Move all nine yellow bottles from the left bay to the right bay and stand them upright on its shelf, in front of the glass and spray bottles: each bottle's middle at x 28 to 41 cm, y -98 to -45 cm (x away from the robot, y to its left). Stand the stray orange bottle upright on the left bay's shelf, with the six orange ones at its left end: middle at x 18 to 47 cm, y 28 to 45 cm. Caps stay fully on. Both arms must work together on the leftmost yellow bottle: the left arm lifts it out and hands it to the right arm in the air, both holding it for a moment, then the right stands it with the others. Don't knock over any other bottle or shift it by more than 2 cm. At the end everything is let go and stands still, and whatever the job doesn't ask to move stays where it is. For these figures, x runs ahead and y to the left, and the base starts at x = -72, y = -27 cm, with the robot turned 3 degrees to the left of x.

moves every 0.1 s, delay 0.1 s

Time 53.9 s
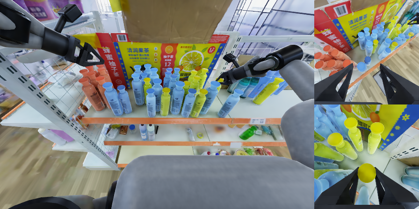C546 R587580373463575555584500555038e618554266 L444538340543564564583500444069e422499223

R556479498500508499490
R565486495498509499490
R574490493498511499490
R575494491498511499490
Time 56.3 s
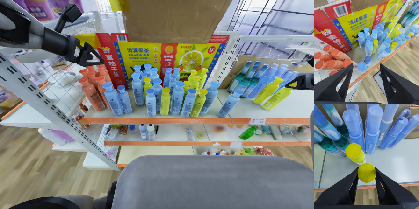C546 R683582364503575566600501495038e616539274 L444538340543564564583500444069e422499223

R501499500
R502498499
R501498500
hold
R500498500
hold
R501498500
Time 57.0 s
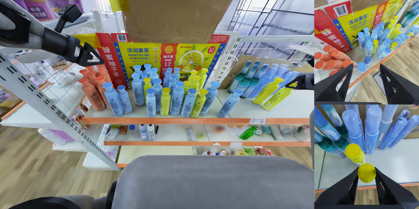C546 R683582364503575566600501495038e616539274 L444538340543564564583500444069e422499223

R501498500
hold
hold
hold
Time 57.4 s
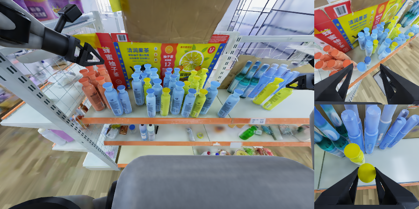C546 R684582364503575566600501494038e616539274 L444538340543564564583500444069e422499223

R499500500500500500520
R500499500500500500520
R499500500499500500518
hold
hold
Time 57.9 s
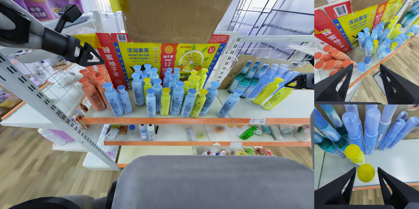C546 R684581364504575566600500494056e616539274 L444538340543564564583500444069e422499223

R500502499
hold
R497497501
R494490503
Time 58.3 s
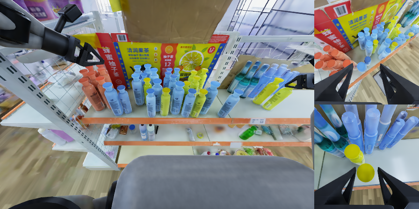C546 R684581364504575566600500494056e616539274 L444538340543564564583500444069e422499223

R490481505
R490474505
R487471506501500499500
R483472507
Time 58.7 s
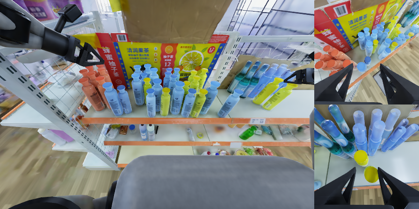C546 R679574367502575566600501495056e617537273 L444538340543564564583500444069e422499223

R472466511501498499500
R463462513501497499500
R448466517504493499500
R439475517505491499500
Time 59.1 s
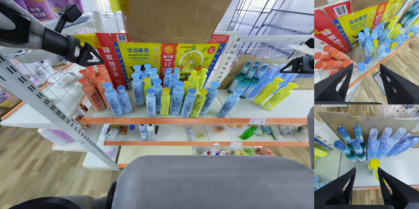C546 R664561372499573568600501500056e618536270 L444538340543564564583500444069e422499223

R433492514504489499500
R429505512504488500500
R425511512505488502500
R425512512506488502500
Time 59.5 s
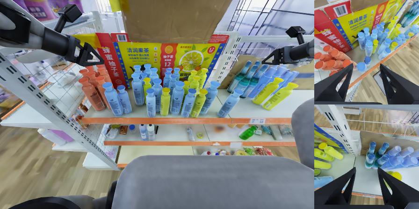C546 R633555379488566574598499518056e619546268 L444538340543564564583500444069e422499223

R425512511507488503507
R425512510508488503507
R426513510508489504500
R428514511508489504500
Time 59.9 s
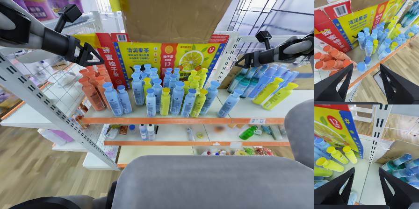C546 R607559382475559577595499532062e615559270 L444538340543564564583500444069e422499223

R440515514506491503500
R454515516505494502500
R474511515504497501500
R485508514
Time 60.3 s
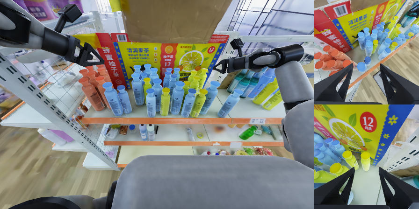C546 R584566386463552577590501543062e609568273 L444538340543564564583500444069e422499223

R495505510
R497500508
R501498505
R502498503
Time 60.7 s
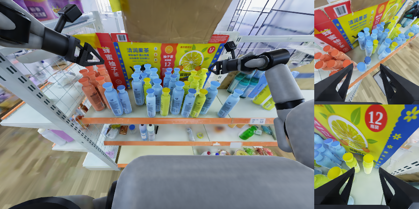C546 R581569389462552577590501544062e607569275 L444538340543564564583500444069e422499223

R502498502
R501498502
R501498502
R501498501
hold
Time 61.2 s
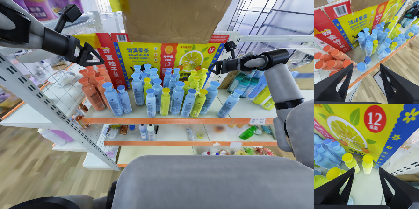C546 R581568390463551577590500543062e607569275 L444538340543564564583500444069e422499223

hold
R499502504
R498505507
R493513514
R491518521
R489520523
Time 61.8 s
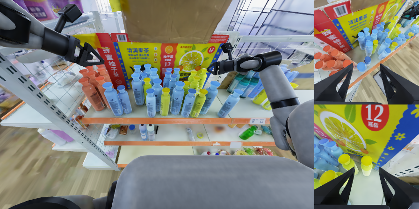C546 R580572394463551578590500543062e605569277 L444538340543564564583500444069e422499223

R489518523
R491511517
R493507512
R496503508
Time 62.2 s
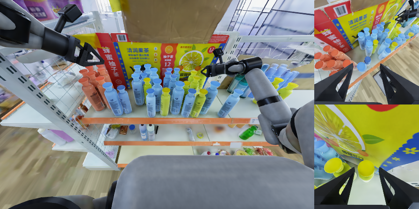C546 R577580402464551578591500542062e601569282 L444538340543564564583500444069e422499223

R496502505
R496501502500499501460
R497500500500499501460
R498500499500499501460
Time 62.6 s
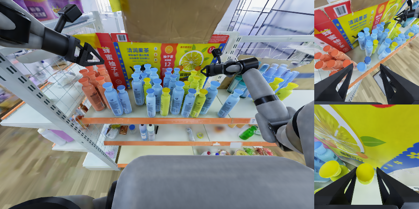C546 R576581404464551578591499542044e600569283 L444538340543564564583500444069e422499223

R498500499500499501462
R498499499500499501462
R498499500500499501462
R498499500
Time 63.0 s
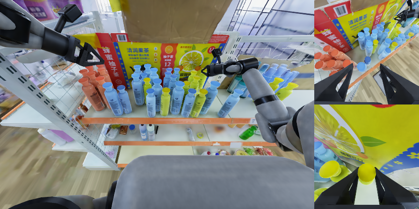C546 R576581404464551578591500542039e600569283 L444538340543564564583500444069e422499223

R498499500
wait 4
R501494499
R503489498
R516483492499502499490
R526477487500503499490
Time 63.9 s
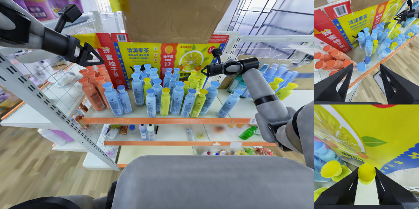C546 R576580403463551577590501543039e601569282 L444538340543564564583500444069e422499223

R546475479501505499490
R557483472499507498490
R567492467497509497490
R569497466496509498490
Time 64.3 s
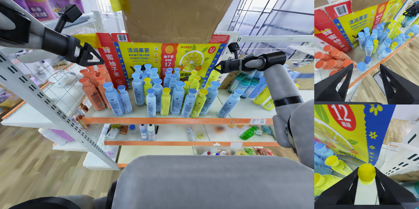C546 R594571396469551580593500536039e607567276 L444538340543564564583500444069e422499223

R571498467496509498490
R571499468495510498490
R573499471496510498490
R574501473497511498490
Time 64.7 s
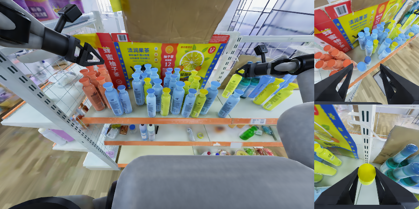C546 R625571382481556581598501522039e615565265 L444538340543564564583500444069e422499223

R574505482500511499490
R571505490502510499490
R559505497504508499490
R546504502506506498490
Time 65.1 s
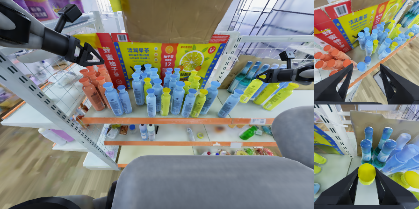C546 R650576377491555583599502510039e618563261 L444538340543564564583500444069e422499223

R525503504505503499490
R513505503503502499490
R505504503
R503502502
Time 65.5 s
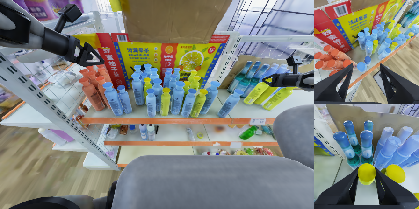C546 R659581378495552585600501505039e617563262 L444538340543564564583500444069e422499223

R503500501
R502500501
R503499500
R503499500
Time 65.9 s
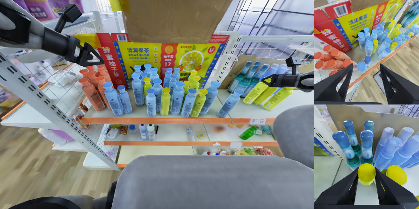C546 R659581378495551586600501506039e617563263 L444538340543564564583500444069e422499223

R503499500
R502499500
R502499500
R502499499
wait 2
R501499500500500500519
R500499500500500500519
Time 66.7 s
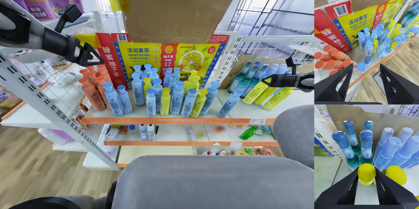C546 R659581379495551586600501506039e617563263 L444538340543564564583500444069e422499223

R501499499500500500518
R500499500500500500505
hold
hold
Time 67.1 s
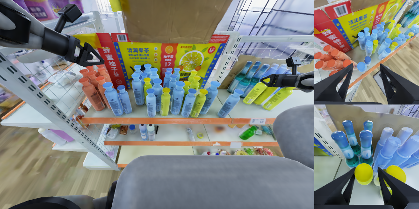C546 R660581378495551586600500506056e617563263 L444538340543564564583500444069e422499223

hold
R499493500
R499487501
R496476503500497500500
R493463505500495500500
R479456506501489500500
R467458507501483500500
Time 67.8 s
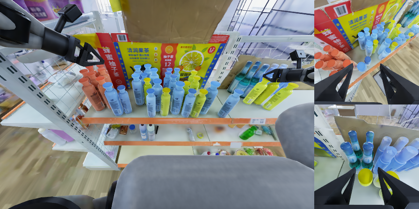C546 R657569380490550586599500512056e618558264 L444538340543564564583500444069e422499223

R449467508501476501500
R439474508501472501500
R431478509503469501500
R430482509503469501500
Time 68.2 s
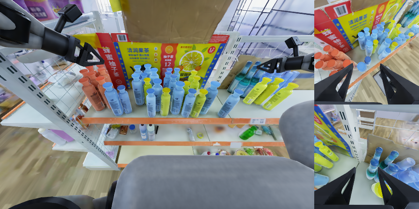C546 R637561382463549579590501543056e619551265 L444538340543564564583500444069e422499223

R429489509502469501500
R428491510502469501500
R427496511503469502500
R425498512503469503500
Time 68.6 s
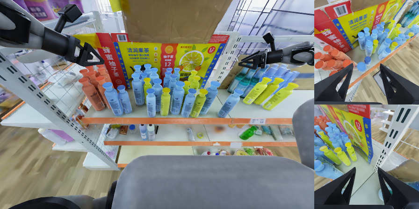C546 R605558386429547552559500581056e615547274 L444538340543564564583500444069e422499223

R426504512502472504500
R428507512502475503500
R441512510501482502500
R453514509501489502500
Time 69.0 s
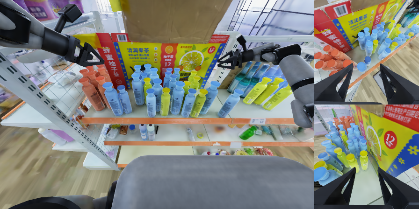C546 R581562389415544529532500595056e607548284 L444538340543564564583500444069e422499223

R470512506500495501500
R480511504e494498505
R489507503e498494503
R494502503
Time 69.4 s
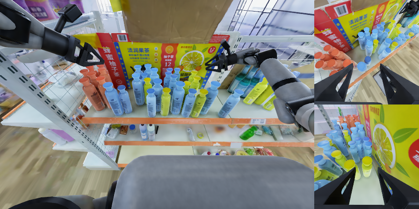C546 R568569391413544521523501597056e602550289 L444538340543564564583500444069e422499223

R501497503
R501497502
R501497501
R501498501
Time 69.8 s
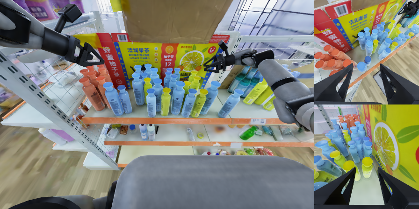C546 R568569391413544522524500597056e602549289 L444538340543564564583500444069e422499223

R501498501
R500498501
R500498501
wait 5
R497502501
R494505502
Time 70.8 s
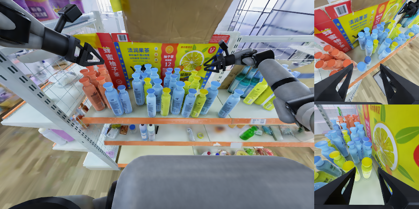C546 R568568392413544522525500597056e602550289 L444538340543564564583500444069e422499223

R485514504
R477522505
R471524505
R473526504
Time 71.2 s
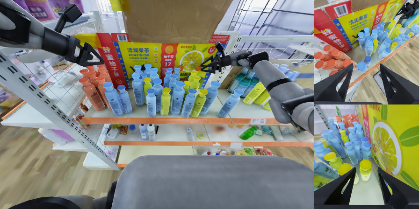C546 R563572394413543524526499597056e600551290 L444538340543564564583500444069e422499223

R480520504
R485514503
R490510502
R492508501
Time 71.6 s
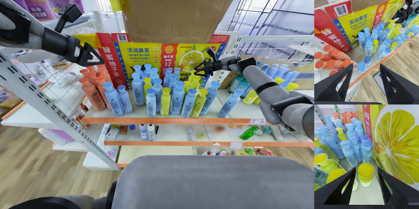C546 R557578395413543523525499597056e597554292 L444538340543564564583500444069e422499223

R495506500500499500460
R497504499500499500460
R498504499499499500460e500496501
R498504499499499500462e500496501
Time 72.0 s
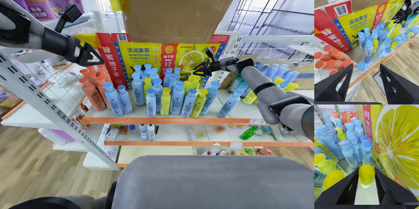C546 R555578395412542523525498597039e596555292 L444538340543564564583500444069e422499223

R499505499499500499462
R500504499499500500462
R499504499
R499503499
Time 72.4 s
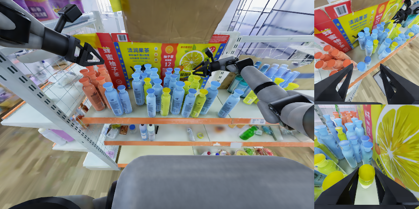C546 R555578396412543523524498597039e596554293 L444538340543564564583500444069e422499223

R500503498
R500503498
R500503499
R499502499
R500503499
R500503499
R500503499
R502497498
R505492498
R518485494500502500490
R533480491500504499490
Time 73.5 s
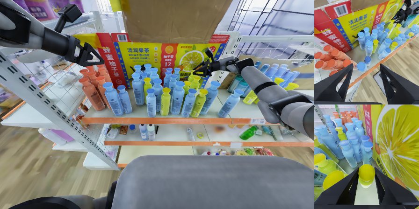C546 R556578395412543523525499597039e597553292 L444538340543564564583500444069e422499223

R555480486500506499490
R568479484501507499490
R575479479502508499490
R574481476502509499490
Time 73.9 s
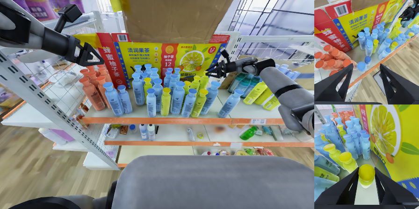C546 R577576389415544529533502594039e607551284 L444538340543564564583500444069e422499223

R573484472501509499490
R573487471501510498490
R573488470501511497490
R572487470501511497490
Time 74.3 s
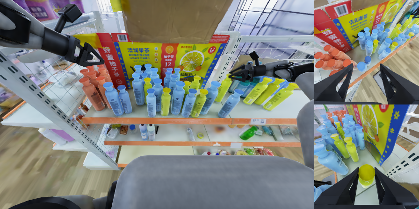C546 R607575379421545541547502588039e616548272 L444538340543564564583500444069e422499223

R572488470501513497490
R572489470500514497490
R573492472500517497490
R574491476501520497490
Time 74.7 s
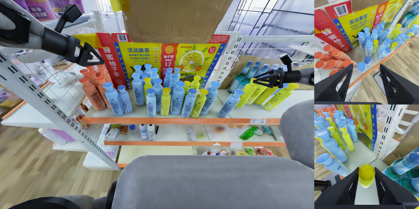C546 R635575367431548554562503578039e622543262 L444538340543564564583500444069e422499223

R565491486502522498490
R558492495503523499490
R541493504505520501490
R530494509507518502490
